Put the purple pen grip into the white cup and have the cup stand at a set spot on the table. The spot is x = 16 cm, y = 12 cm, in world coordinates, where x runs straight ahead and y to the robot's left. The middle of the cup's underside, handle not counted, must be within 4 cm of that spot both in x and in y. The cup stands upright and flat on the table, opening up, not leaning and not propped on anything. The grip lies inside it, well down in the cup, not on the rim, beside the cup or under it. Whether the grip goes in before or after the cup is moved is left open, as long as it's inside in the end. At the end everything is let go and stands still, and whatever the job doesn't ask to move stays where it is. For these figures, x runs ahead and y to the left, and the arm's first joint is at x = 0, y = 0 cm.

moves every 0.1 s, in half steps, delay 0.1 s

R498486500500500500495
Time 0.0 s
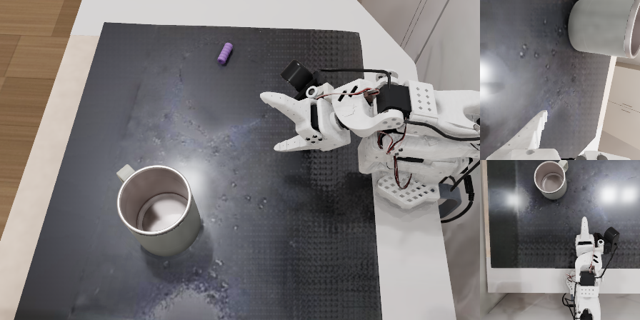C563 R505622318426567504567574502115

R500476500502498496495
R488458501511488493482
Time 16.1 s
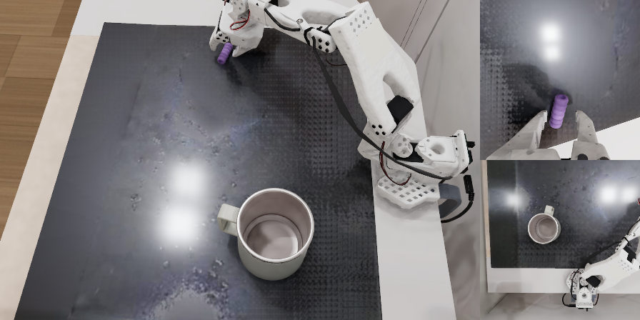C563 R488637371474594522594529486021

R491504493498496498480
R495504492498498498492
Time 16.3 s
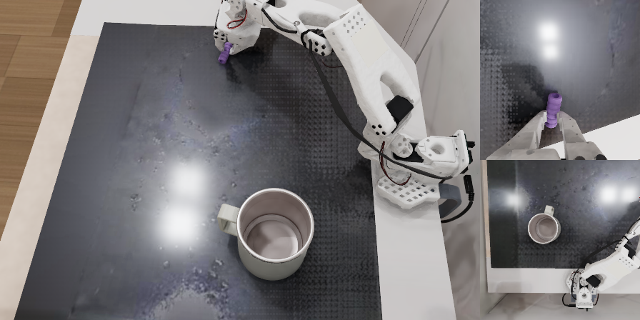C563 R488637371474594522594529485007

R497504494498498498495
R497504494500498498495
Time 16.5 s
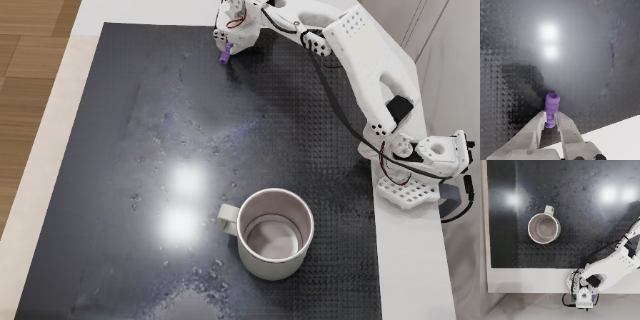C563 R488637371474594522594529485007

R497504494500498500495
R500504496
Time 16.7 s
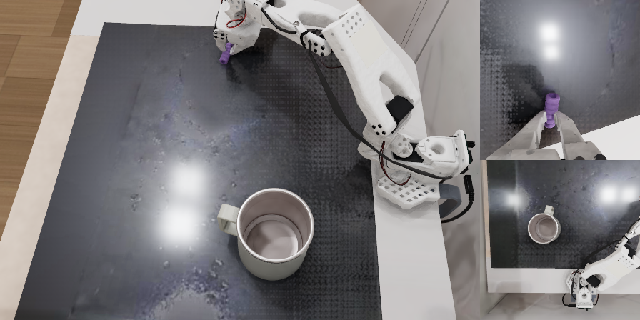C563 R488637371474594522595529485007

R500502496
hold
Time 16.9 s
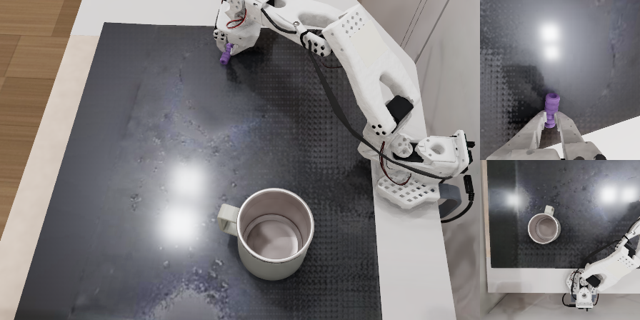C563 R488637371475594521595529485007

hold
hold
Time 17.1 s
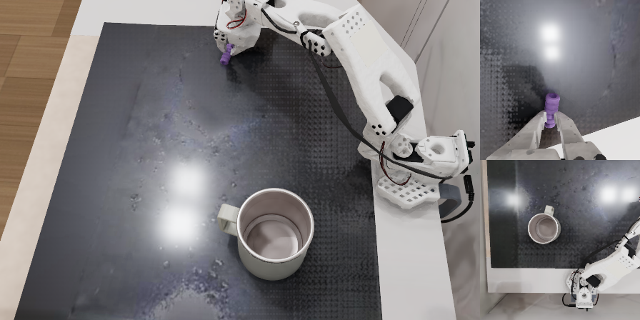C563 R488637371475594521595529485007

R500494500
R500488498
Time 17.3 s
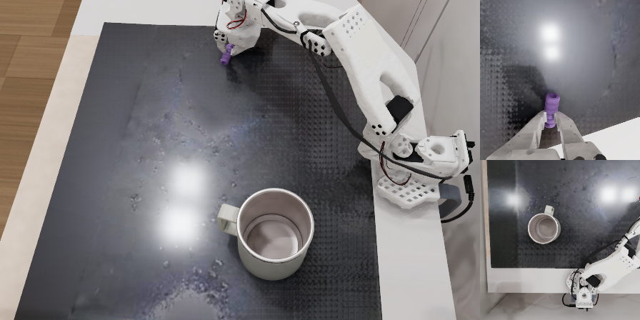C563 R488637371475594521595529485007

R493476489500492498495
R488462479502486498495
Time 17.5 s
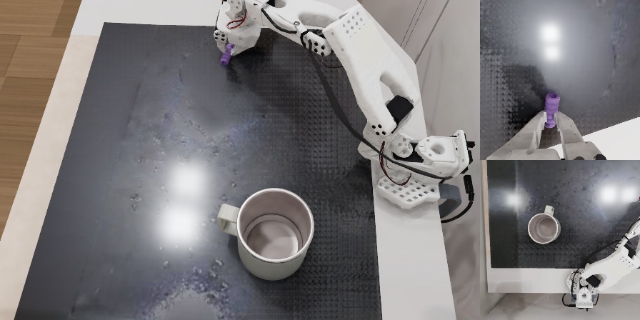C563 R489637370477595519595526485007

R476450454504470498495
R466440435508456499495
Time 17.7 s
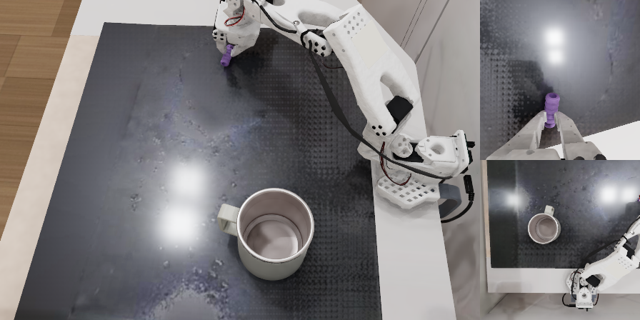C563 R487632366476596518596526490007

R465438407510436497495
R469442386509426493495
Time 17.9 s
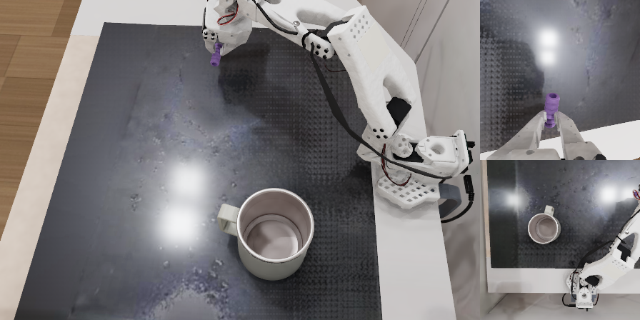C563 R483626358473595515596525510007

R477442380509422493495
R487442381509420493495
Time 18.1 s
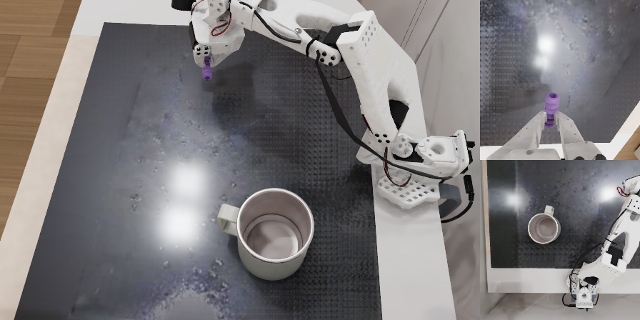C563 R480620345473596511591522536007

R499448382510420495495
R505452383510420497495
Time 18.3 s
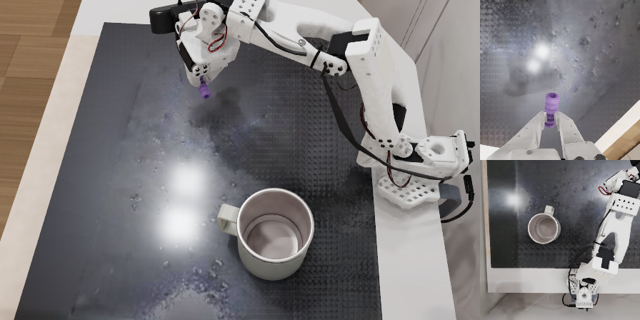C563 R480614330475597504575516565007

R516458390510420499495
R526474393510420499495
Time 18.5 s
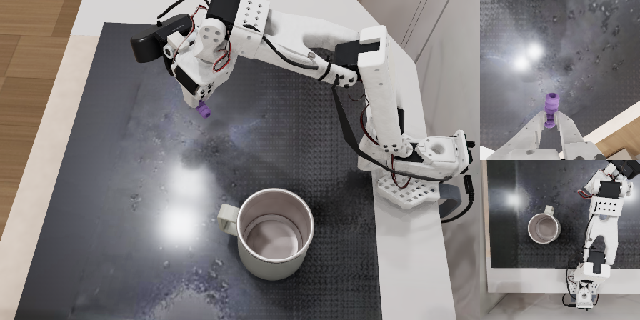C563 R482611319475597501554514583007

R537482400510420501495
R545494405510420497495
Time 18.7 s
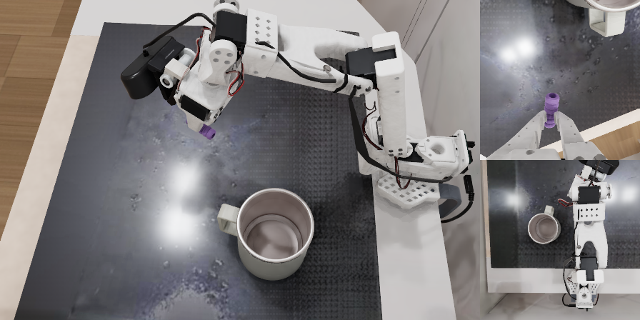C563 R485610311477597498536511592007

R552496413510420499495
R559496418508420501495
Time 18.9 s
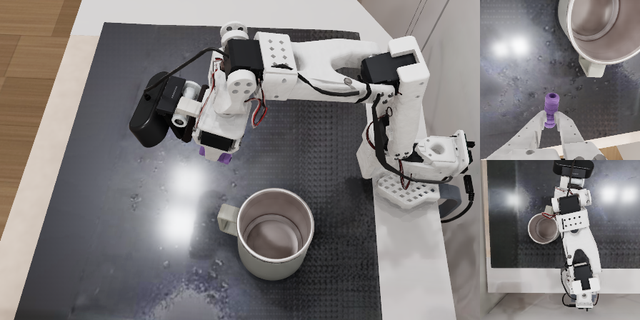C563 R491610302480598495510507599007

R562496430508422501495
R562496436508422501495
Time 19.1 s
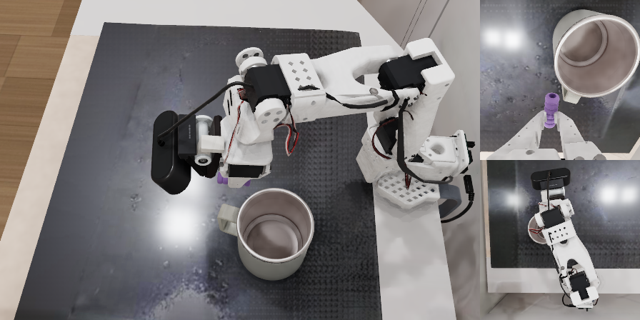C563 R497610294482598493484504599007

R554498451506436501495
R547498465506446501495
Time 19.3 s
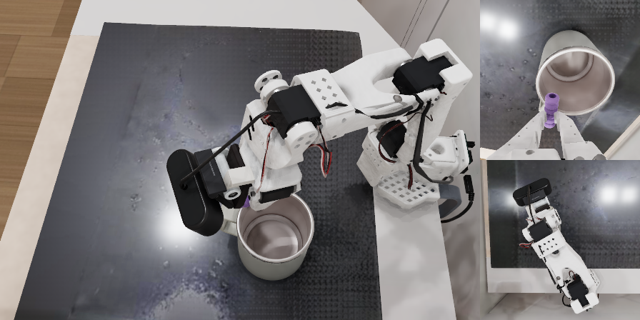C563 R503610289484598492463502593007

R532498479504462502495
R521496486502474502495
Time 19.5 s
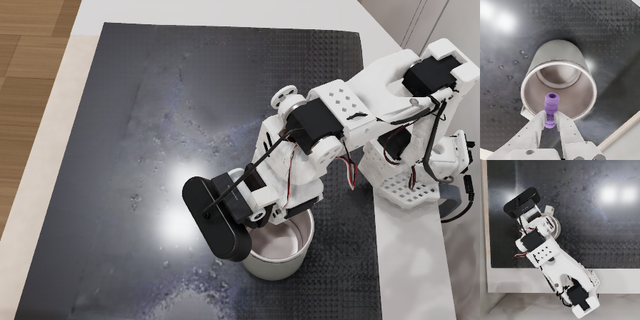C563 R506610286485598491452501588007

R509498493500484502495
R504498496500490504495
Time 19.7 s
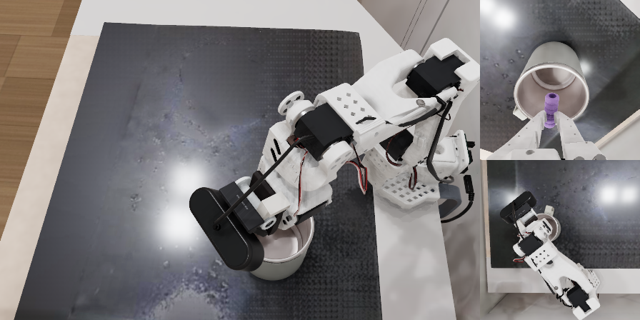C563 R507610286485598490448501586007

R502498498500492502495
R502496498500492502495
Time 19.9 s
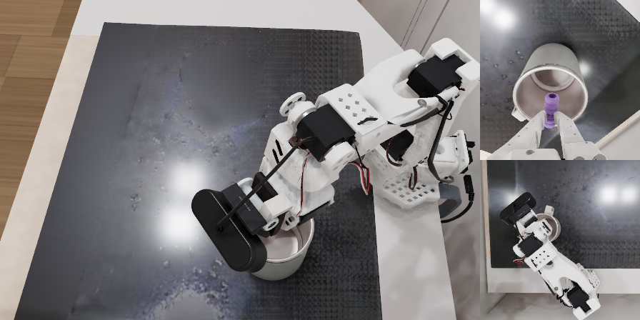C563 R507610286486599491448501586007

R500496498500492502495
R500496498500492502495
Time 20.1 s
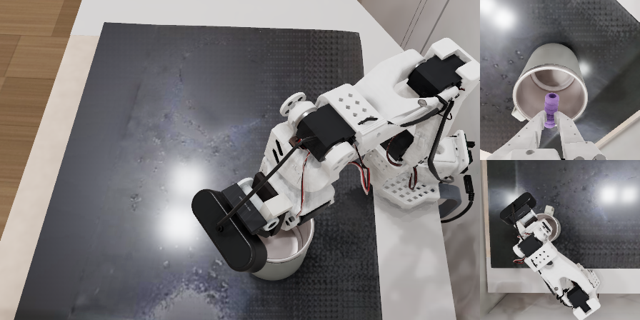C563 R507610286486599491447500585007

R502498498500494502495
hold
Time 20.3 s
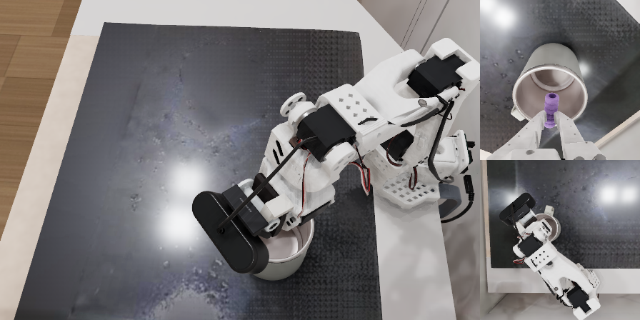C563 R508610285486599491446500584007

hold
hold
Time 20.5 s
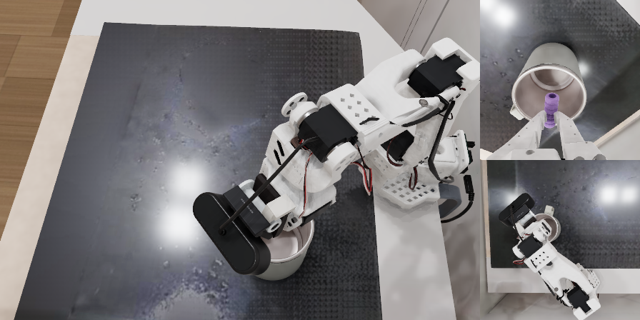C563 R508610285485598490445500584007

hold
R498512500
R496522500
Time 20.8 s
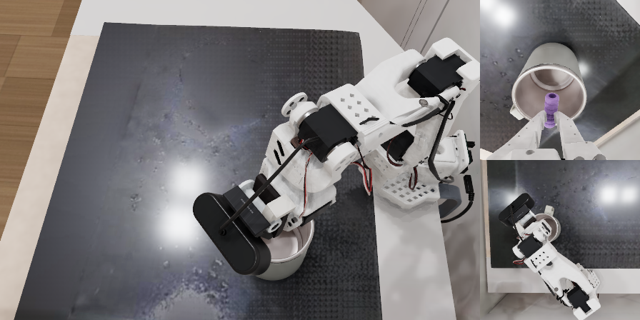C563 R508610285485598490445500584007

R496542500
R496556500
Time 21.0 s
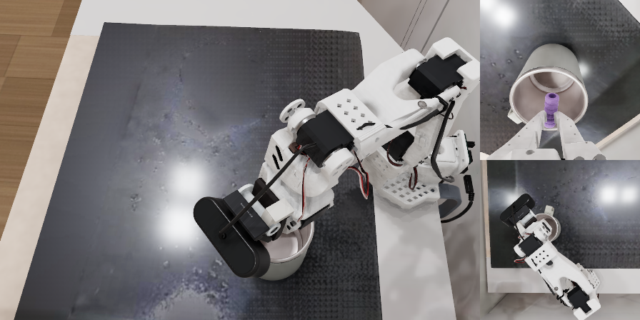C563 R507614285485598490445500583007

R498562502
R498560502
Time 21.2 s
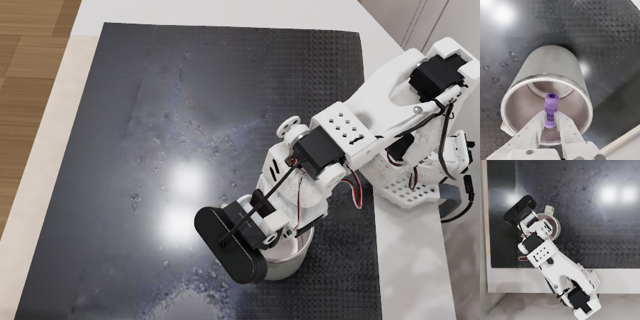C563 R507620285484598489445500583007

R500542504502502498495
R500526504
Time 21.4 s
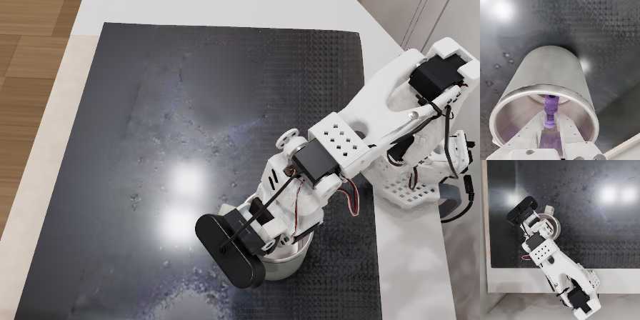C563 R507624285484598489445500583007

R500514502502502498516
R500508504502502498516
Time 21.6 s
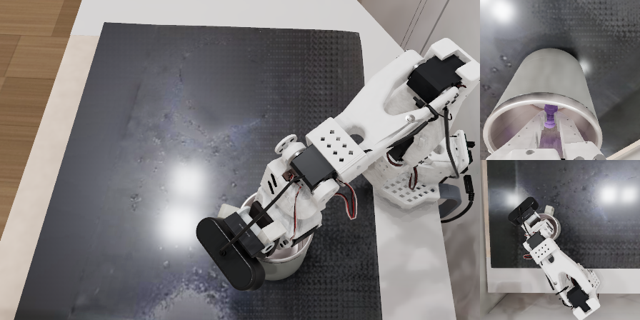C563 R506626285484598489445500583009

R500504504500504498512
R500504504
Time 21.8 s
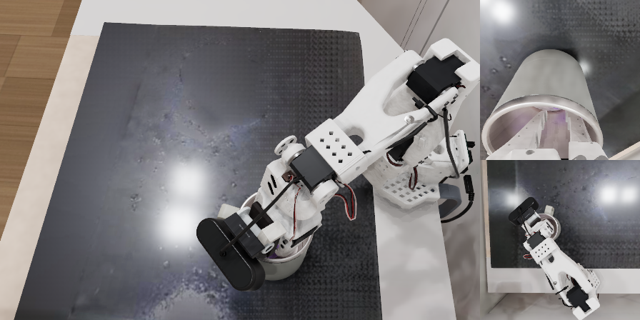C563 R506626285484598489445500583020

R500504504
R498504502
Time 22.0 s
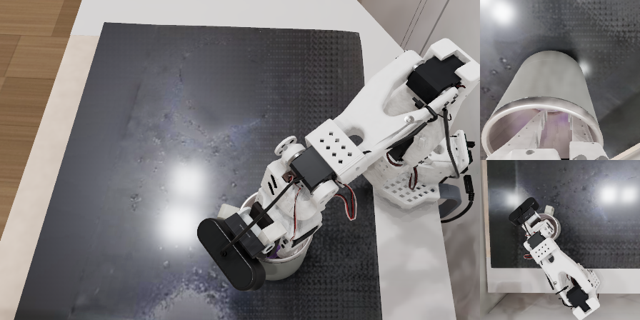C563 R507626285484598489445500583021

hold
hold
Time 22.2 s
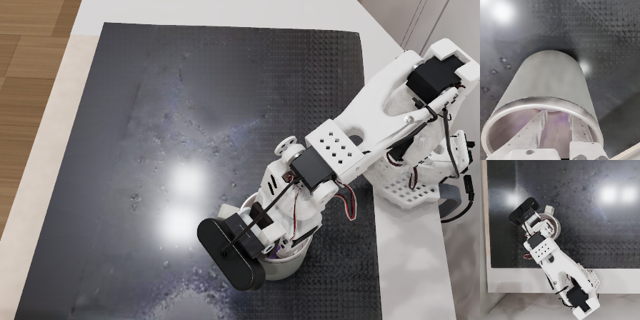C563 R507626285484598489445500583021

hold
hold
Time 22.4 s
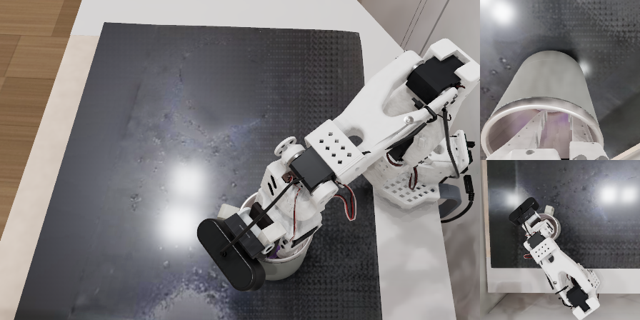C563 R507626285484598490445500583021

hold
R502484502
R504468500
R504446500500498500500
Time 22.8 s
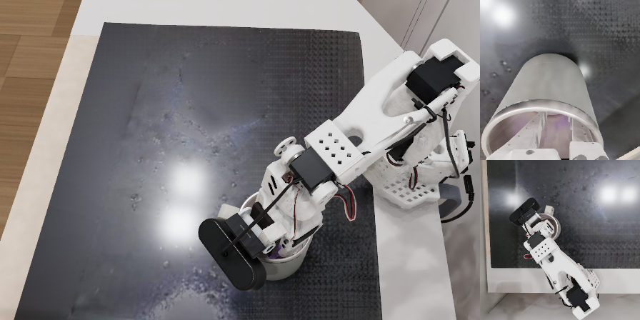C563 R508625285488599492445500583021

R500426498
R507434493495494507500
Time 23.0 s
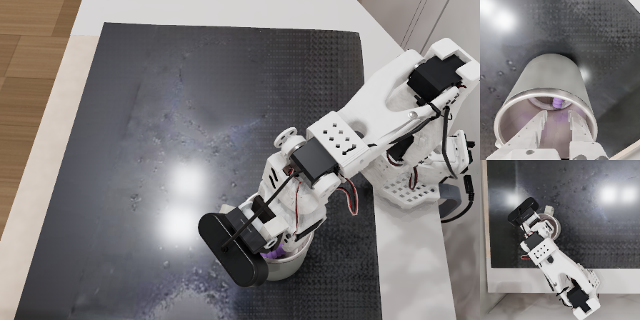C563 R508618286488599492445500583021

R519446488495488509500
R535462483495480509510
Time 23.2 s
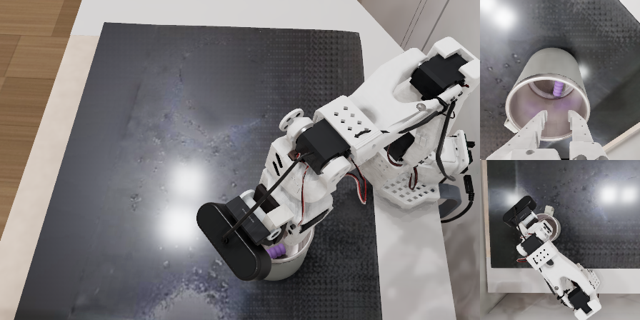C563 R510613285487599491442500582021

R544476480493474509510
R547484484495472507512
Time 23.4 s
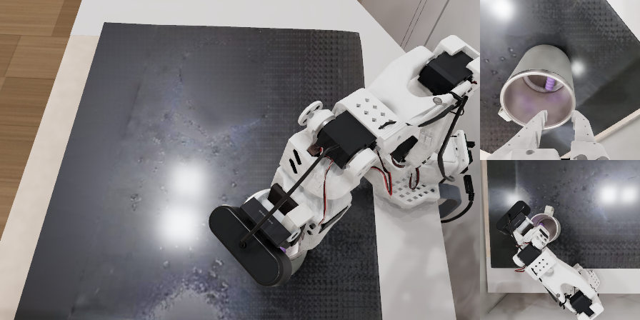C563 R513610282483597486435500576029

R545486490496474504507
R529490493496484504505
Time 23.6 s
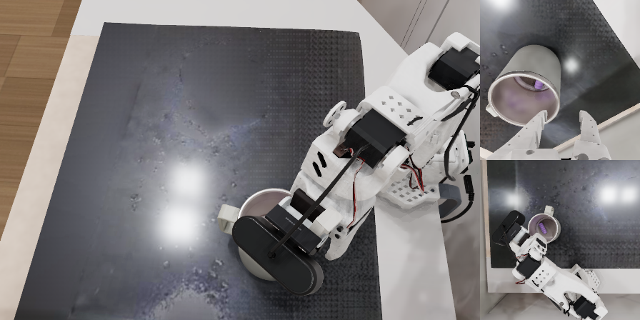C563 R518608281483597483429499570035

R516494496496492502500
R508496499
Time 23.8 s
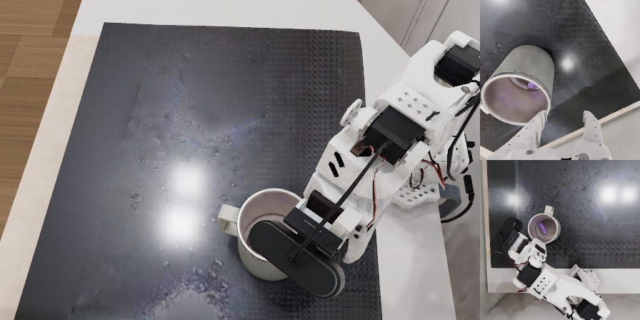C563 R519608281483597482427499568036

R504496500
hold
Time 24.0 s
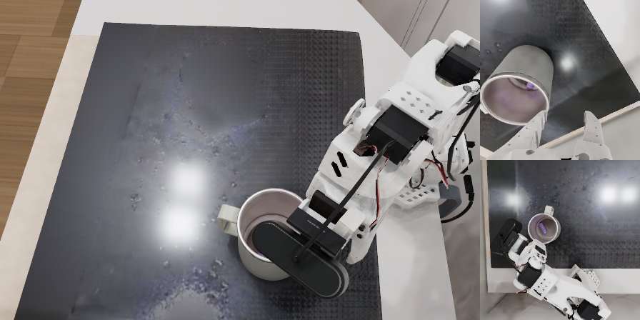C563 R519608281482597482427499568037

hold
hold
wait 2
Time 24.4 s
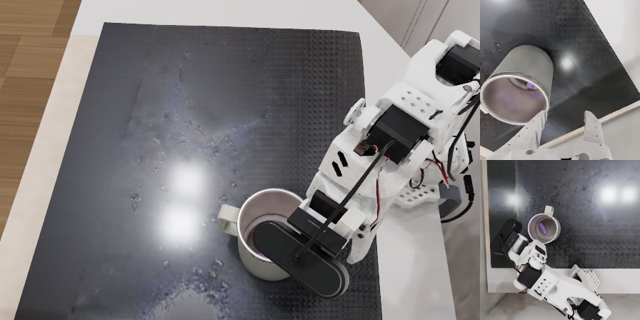C563 R519608281482597482427499568037

hold
hold
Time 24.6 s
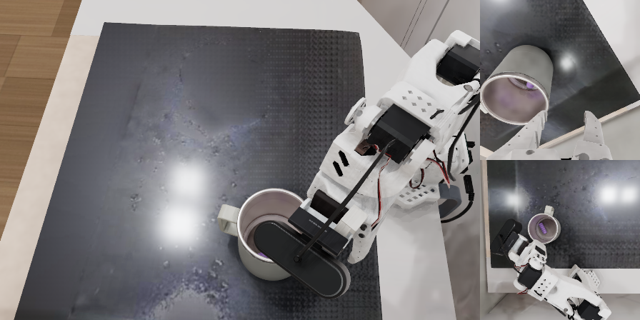C563 R520608281482597482426499568037

hold
hold
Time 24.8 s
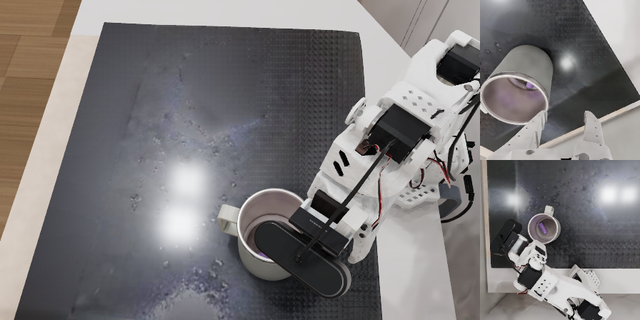C563 R520608281482597482426499568037

hold
hold
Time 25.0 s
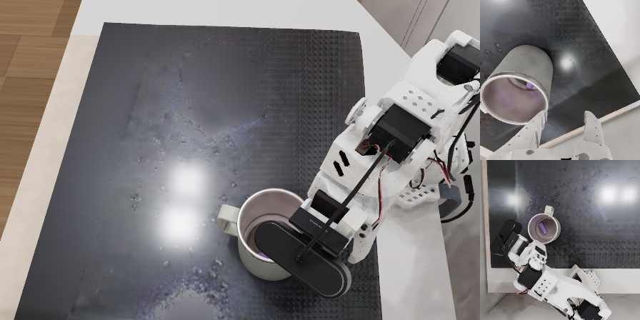C563 R520608281482597482426499568037

hold
hold
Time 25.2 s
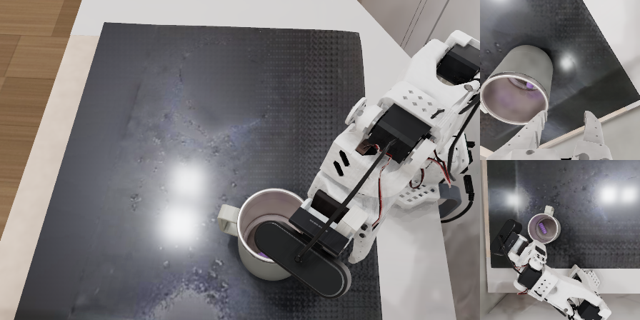C563 R520608281482597482426499568037

hold
hold
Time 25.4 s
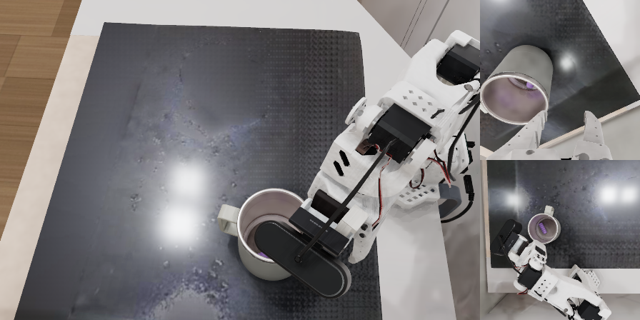C563 R520608281482597482426499568037

hold
hold
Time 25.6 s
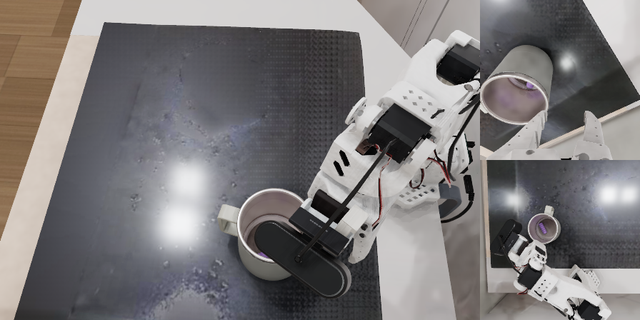C563 R520608281482597482426499568037

done
